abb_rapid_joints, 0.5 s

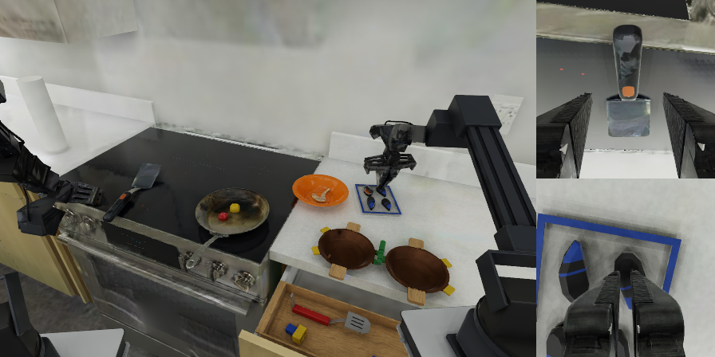R joints -10 68 -46 5 51 -18, 616 -404 33, 28 1 -96, 5 -100 1, 7. L joints 21 39 11 -69 22 -79, 519 421 87, 56 -16 -81, 28 96 1, 53. Camera -186 16 596, 84 -6 -54, -8 -100 0
T_ROB_R: MoveAbsJ [-10.5,67.5,-46.4,5.4,51.2,-18.1], vmax, fine, tool0;
T_ROB_R: g_MoveTo 7.2;
T_ROB_L: MoveAbsJ [20.5,38.6,11.3,-68.9,22.1,-78.9], vmax, fine, tool0;
T_ROB_L: g_MoveTo 52.9;

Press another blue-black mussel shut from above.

T_ROB_R: MoveAbsJ [-10.8,62.8,-42.4,5.6,53.2,-17.8], vmax, fine, tool0;
T_ROB_L: g_MoveTo 54.3;
